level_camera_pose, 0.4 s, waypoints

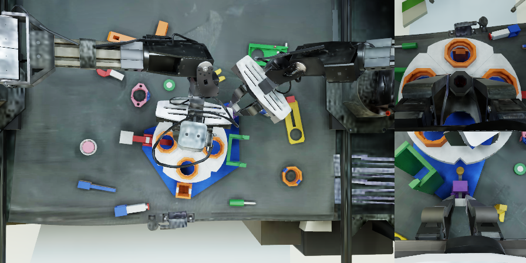R 132 775 77, -39 87 -31, -62 0 79, 16. L 25 732 -3, -7 71 -70, -99 0 11, 26. Camera 852, 6 100 3, 100 -6 0
R533694269461587469438500579016 L506683249493571430401500511026

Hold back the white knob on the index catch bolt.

R533694270461587469439500579000 L506684249492571430401499510000
